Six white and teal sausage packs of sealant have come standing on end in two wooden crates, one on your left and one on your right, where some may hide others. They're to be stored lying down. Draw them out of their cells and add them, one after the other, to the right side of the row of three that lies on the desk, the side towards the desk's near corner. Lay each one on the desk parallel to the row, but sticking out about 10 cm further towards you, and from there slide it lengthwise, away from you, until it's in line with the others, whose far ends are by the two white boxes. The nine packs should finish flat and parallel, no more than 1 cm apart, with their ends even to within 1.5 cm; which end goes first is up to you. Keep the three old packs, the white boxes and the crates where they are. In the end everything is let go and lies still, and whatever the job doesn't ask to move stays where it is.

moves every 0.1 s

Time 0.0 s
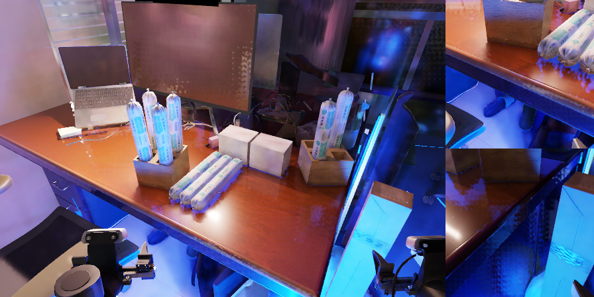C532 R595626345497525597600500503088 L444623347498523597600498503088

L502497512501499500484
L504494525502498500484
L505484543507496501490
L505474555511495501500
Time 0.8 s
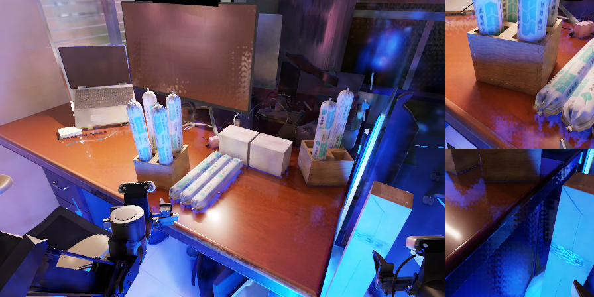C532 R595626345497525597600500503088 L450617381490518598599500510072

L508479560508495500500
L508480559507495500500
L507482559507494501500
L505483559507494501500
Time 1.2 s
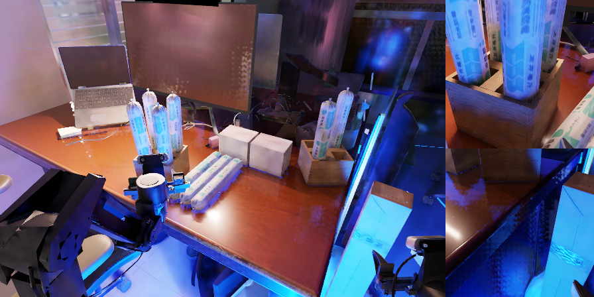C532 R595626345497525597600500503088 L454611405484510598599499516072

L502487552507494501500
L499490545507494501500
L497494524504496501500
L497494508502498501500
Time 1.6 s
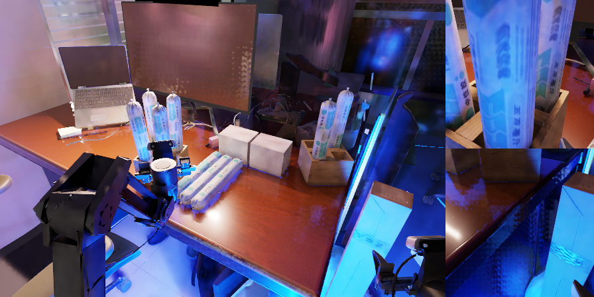C532 R595626345497525597600500503088 L454610419478505598598499522072

L498494501
L499495500
L499496500
L499496500
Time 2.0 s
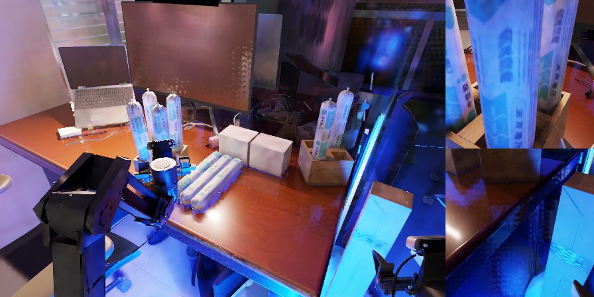C532 R595626345497525597600500503088 L454610419478505597598499522072

L499496500
L499496500
L499497500
L500498500
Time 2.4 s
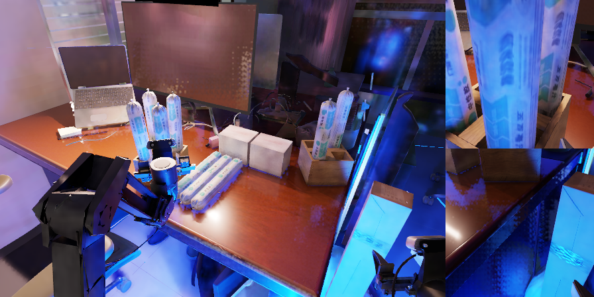C532 R595626345497525597600500503088 L454609419478504597597500522072

hold
hold
L498498511
L495498521
L494504527
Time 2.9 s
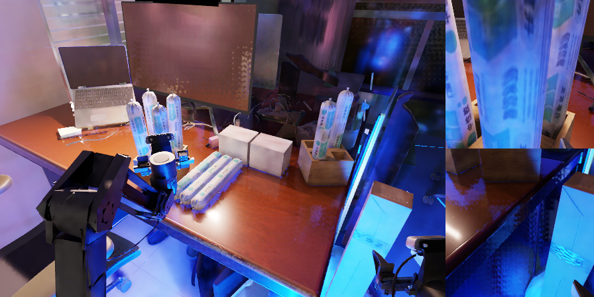C532 R595626345497525597600500503088 L452606424476501597597498524072

L495510528
L498508518
L500507507
L502507501
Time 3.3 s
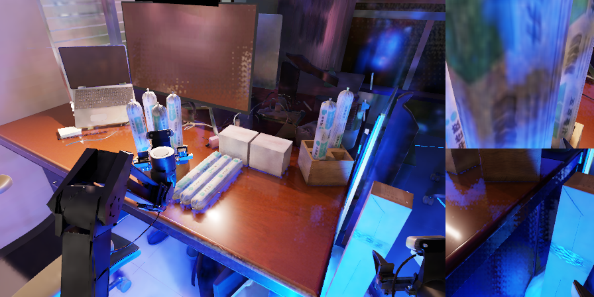C532 R595626345497525597600500503088 L451607430476502597597499524072

L502507501
L502507501
L502505500
L501502500
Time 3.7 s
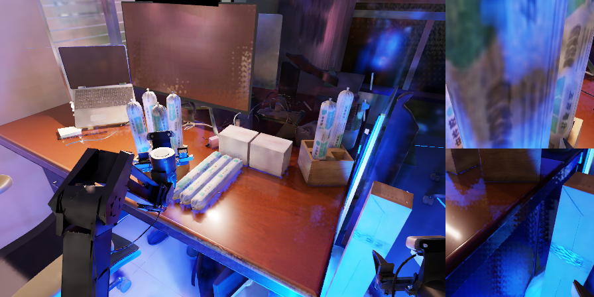C532 R595626345497525597600500503088 L451608430477503597597499523072

hold
hold
hold
L500501500501500501460
L500501499501500501460
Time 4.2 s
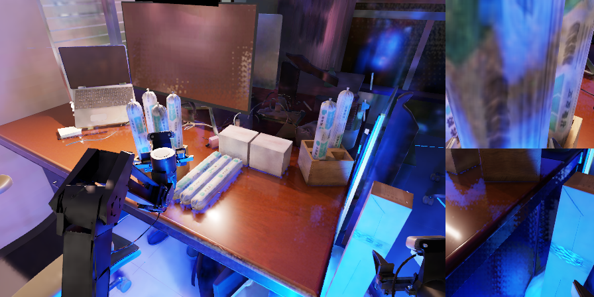C532 R595626345497525597600500503088 L451609430478504597597500522052

L500499499501500500460
L499498499501499500460
L498499503496499499460
L497499506492500498460
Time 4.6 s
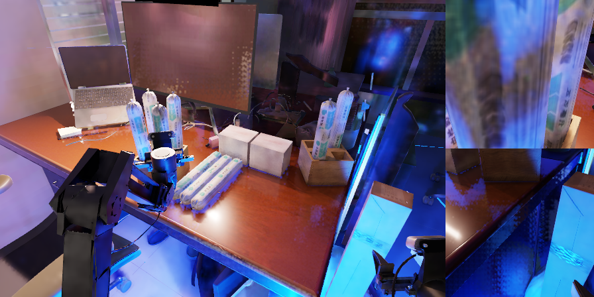C532 R595626345497525597600500503088 L452609431478506597597500522042

L498494505495500498460
L498488502501500498490
L499473500
L499459500
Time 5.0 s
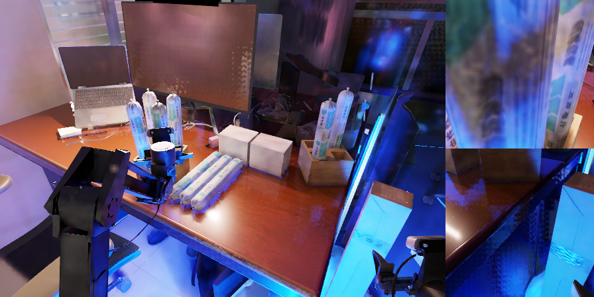C532 R595626345497525597600500503088 L451609431478513597598500522041

L499443501504499500490
L498427502507499500490
L496413501511498499490
L496409501512498499490
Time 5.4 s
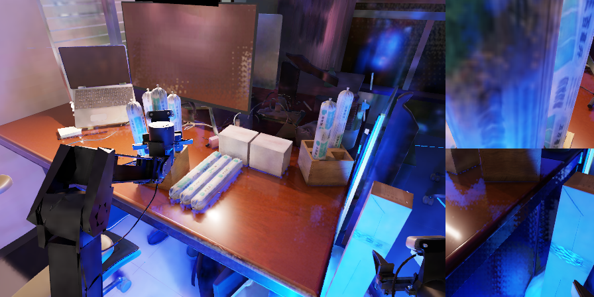C532 R595626345497525597600500503088 L452595432479517596598502521041

L496414500511498499490
L496421499510499499490
L503435493506500500490
L510445488503502501490
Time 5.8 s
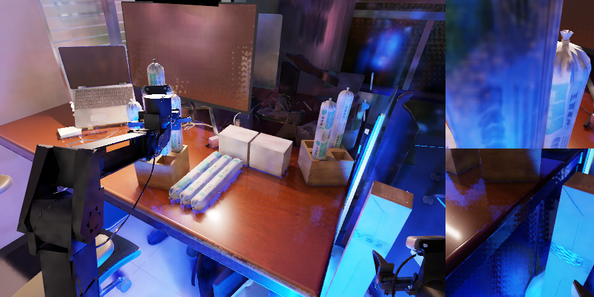C532 R595626345497525597600500503088 L452580432479519596598503521041

L520476481496504503490
L528502477492506504490
L531518475488508505490
L529524476486508506490
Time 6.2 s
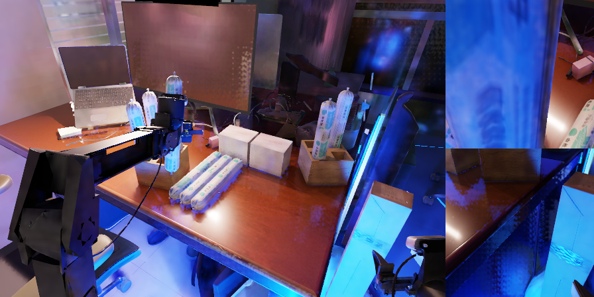C532 R595626345497525597600500503088 L463591422486540591599513509041

L528517477486507506490
L526510479487507506490
L525507482486507506490
L525506485486507505490
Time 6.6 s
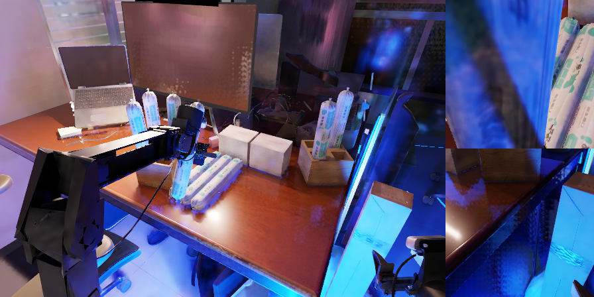C532 R595626345497525597600500503088 L474604412491563577597523492041

L524510486485506506490
L524515485483507506490
L523516485482507507490
L524516485482508507490
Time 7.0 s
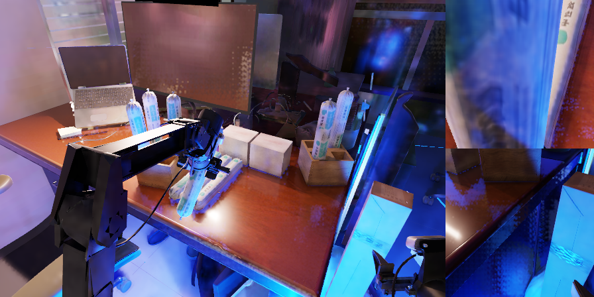C532 R595626345497525597600500503088 L483615403492583556593526474041

L523517485482507507490
L523520484482507507490
L519527485482507507490
L515532487481508507490
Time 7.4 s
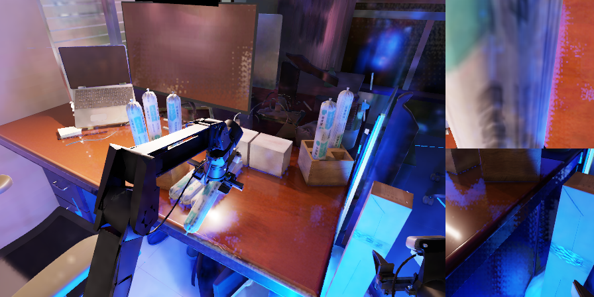C532 R595626345497525597600500503088 L492628396490594532587524457041

L507534493484506506490
L501532497488505506490
L498521501494503504490
L499513503
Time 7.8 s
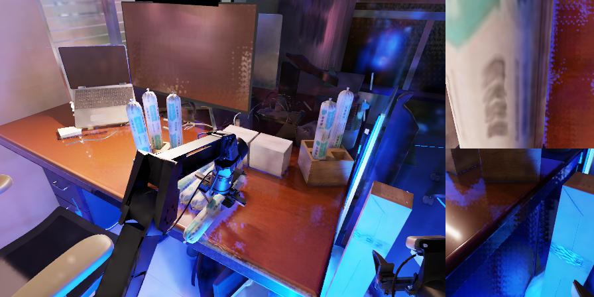C532 R595626345497525597600500503088 L493641394485597517583521448041

L499509503
L500509504
L500507504
L499505504
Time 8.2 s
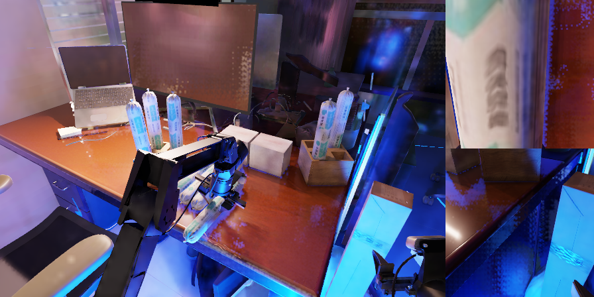C532 R595626345497525597600500503088 L493642394486597518583522448040

L499505504
L500506504
L500505504
L499505504
L499505504
L500505504
L501503506
L503501509503500499490
L504499511504501498490
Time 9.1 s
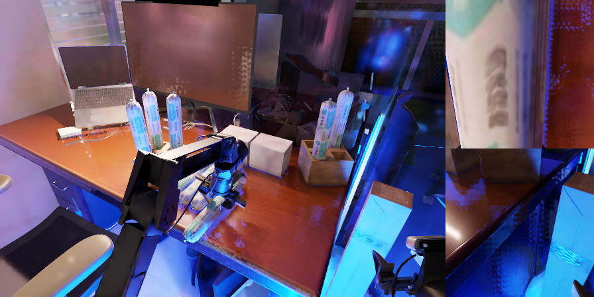C532 R595626345497525597600500503088 L494642394486597518583522448040

L506497513505501498490
L509497518506501496490
L511498521507501496490
L512498522508501495490
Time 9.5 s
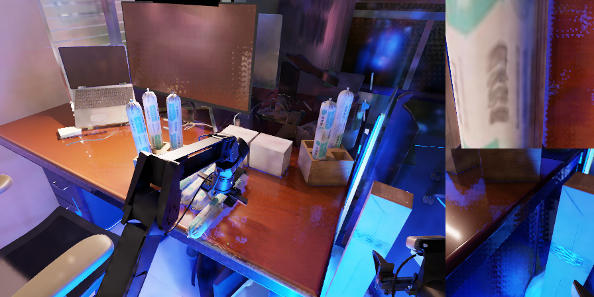C532 R595626345497525597600500503088 L496642398488597522582522448040

L513498522509501495490
L513498522509502494490
L513498522509502494490
L514499522508502495490
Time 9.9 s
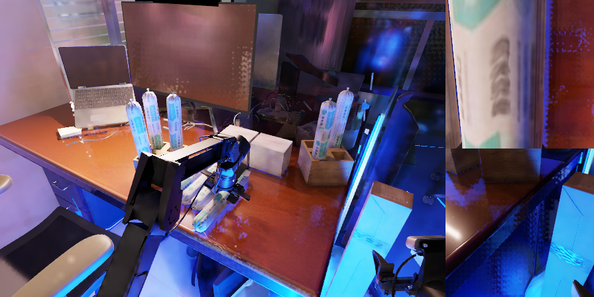C532 R595626345497525597600500503088 L499642404493595530582522448041

L513499522508502495490
L514499522508502495490
L513499521508501494490
L514499521508501494490
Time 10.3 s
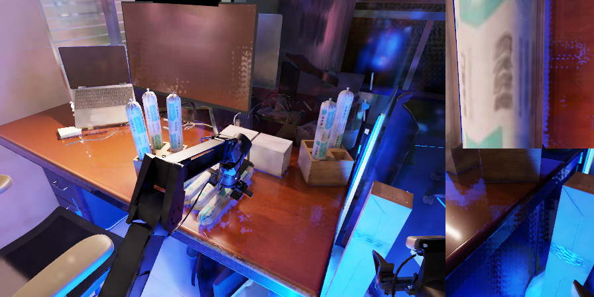C532 R595626345497525597600500503088 L502642410497593537582523448041

L514499521508502494490
L514498521508502494490
L514499521508502494490
L510499515506501496490
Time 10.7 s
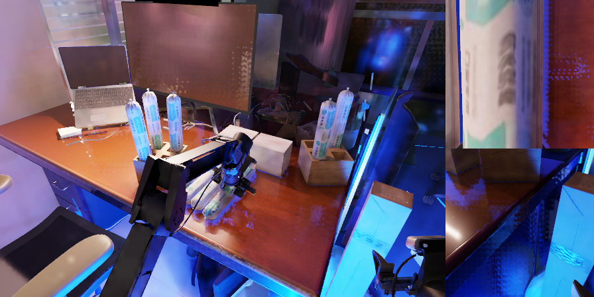C532 R595626345497525597600500503088 L506642415502590543583523448040

L506499510504501497490
L503498505
L503499504
L503499504
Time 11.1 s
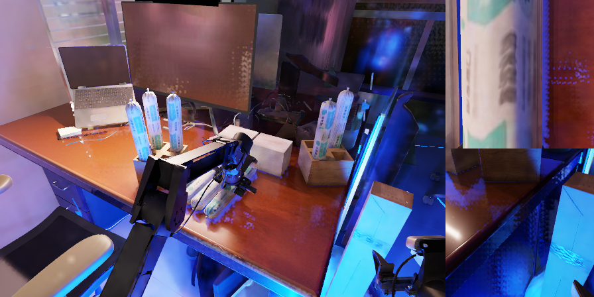C532 R595626345497525597600500503088 L507642416503589545583523448039

L502499504
L502499503
L502499503
L501499502
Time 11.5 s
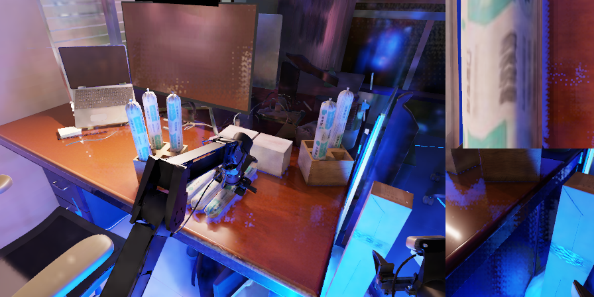C532 R595626345497525597600500503088 L507642417504589545583522448039

L501499502
hold
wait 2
L500496500502500503514
L500493500504500506513
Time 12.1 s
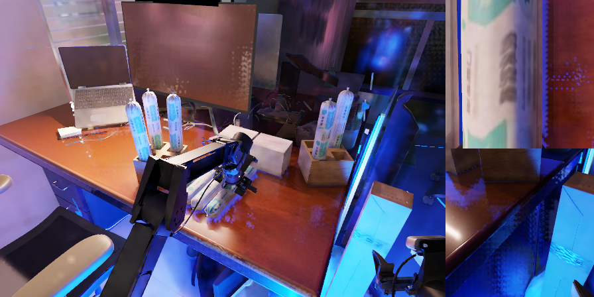C532 R595626345497525597600500503088 L507642417504588547582523448045

L498489501506499511511
L496488498507499515500
L490492499507499516500
L485498501506499515500
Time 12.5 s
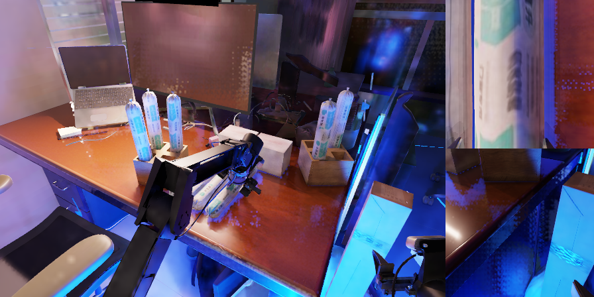C532 R595626345497525597600500503088 L509640418494583555578539450051

L484498502505499513500
L482495504506498513500
L482494503504497511500
L483494502503497508500
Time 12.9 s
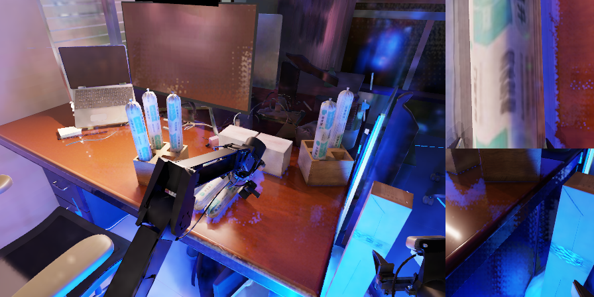C532 R595626345497525597600500503088 L508640419488580559573547451051

L485494500501497506500
L486495500501497505500
L486494500501497505500
L487494500501497505500
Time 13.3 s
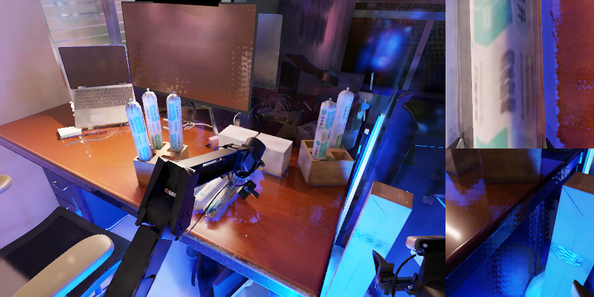C532 R595626345497525597600500503088 L507640419487579560573549452051

L488495500500497504500
L492497499500498503500
L495499499
L496500499
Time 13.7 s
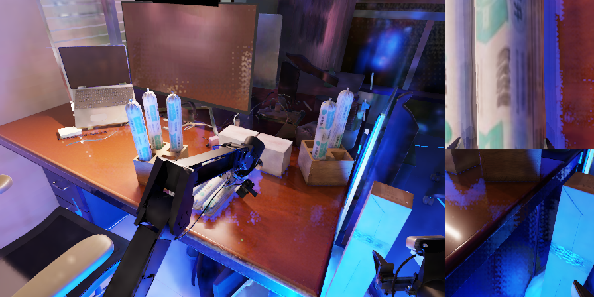C532 R595626345497525597600500503088 L505639419484579560573550453051

L497500499
L497500500
L498501500
L498501500
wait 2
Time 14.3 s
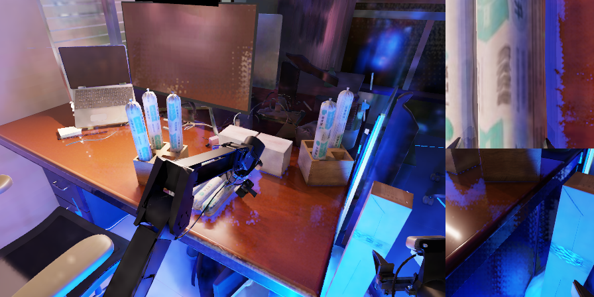C532 R595626345497525597600500503088 L504639419483578560572551453051

hold
L501499498500500500521
L504498497500500500521
L509489495500501497512
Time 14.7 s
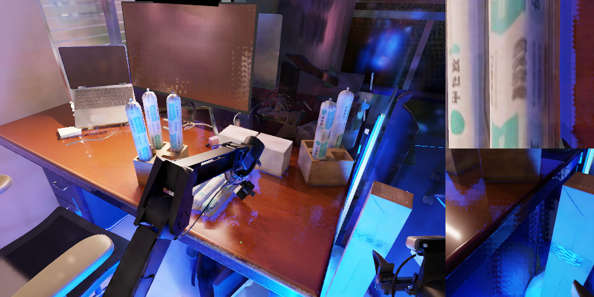C532 R595626345497525597600500503088 L502638419479577560571554455071

L515481494500503493500
L514467492502507486500
L512458490505510479500
L496468494509510477500
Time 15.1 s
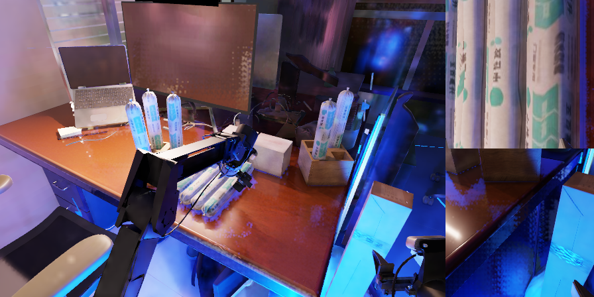C532 R595626345497525597600500503088 L499626416489576564576548456072

L483482499512508478500
L472490503514507479500
L470487504516507478500
L470481505518508477500
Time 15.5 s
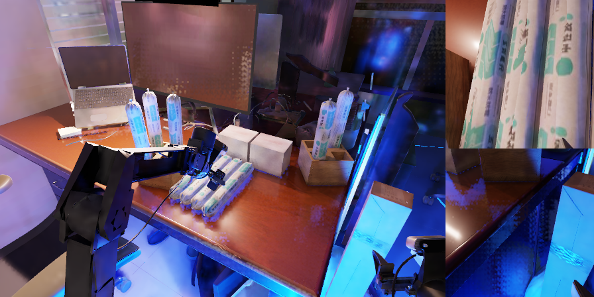C532 R595626345497525597600500503088 L480623416502567574585538464072

L470480505519508478500
L470480505519509478500
L470480504520509479500
L470479503520509479500
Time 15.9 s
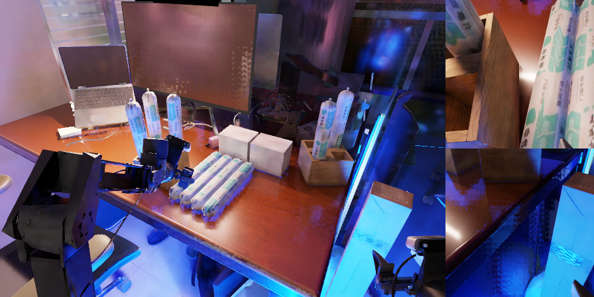C532 R595626345497525597600500503088 L459620417512549586593526473072

L469477503521509479500
L469476502521510480500
L468476501521510481500
L469480502520511482500
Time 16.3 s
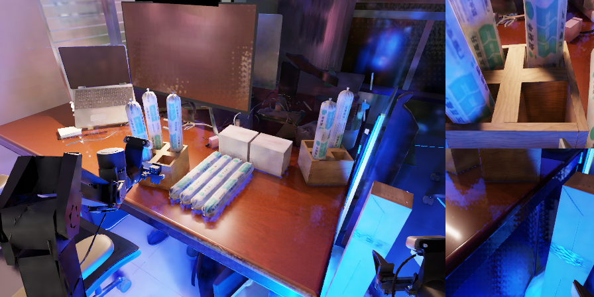C532 R595626345497525597600500503088 L438614418518525595597510479072

L469482503519511482500
L482484509516511486500
L493485515513511489500
L509488511509511494500
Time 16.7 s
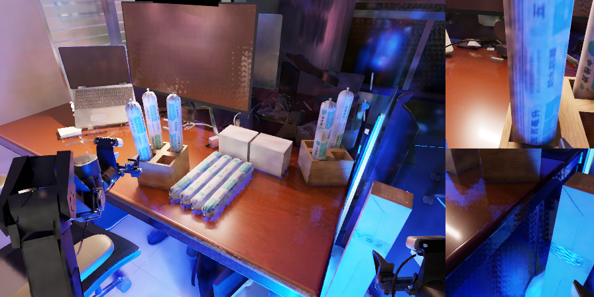C532 R595626345497525597600500503088 L424610423520506598598497480072

L518493503505511498500
L520495499503510500500
L520496499503510500500
L520497499502510500500
